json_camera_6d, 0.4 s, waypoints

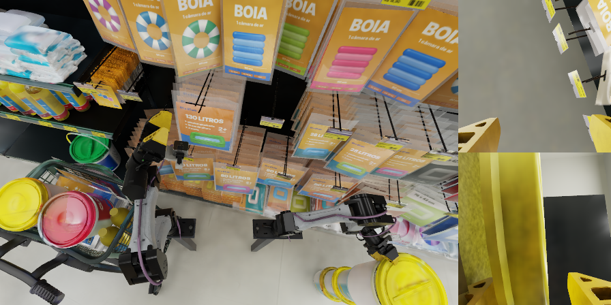R 650 443 887, 49 81 -31, 7 -39 -92, 46. L -157 -72 540, 61 -62 -50, -8 -67 73, 64. Camera 1838, 2 -49 -87
{"right": {"position": [0.650, 0.443, 0.887], "rotation": [0.867, -0.429, 0.253, 0.072, -0.394, -0.916], "gripper": 0.046}, "left": {"position": [-0.157, -0.072, 0.540], "rotation": [0.790, 0.403, 0.462, -0.085, -0.675, 0.733], "gripper": 0.064}}

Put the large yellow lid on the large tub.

{"right": {"position": [0.627, 0.414, 0.907], "rotation": [0.866, -0.423, 0.267, 0.089, -0.395, -0.914], "gripper": 0.047}, "left": {"position": [-0.157, -0.072, 0.540], "rotation": [0.790, 0.404, 0.461, -0.085, -0.673, 0.734], "gripper": 0.066}}
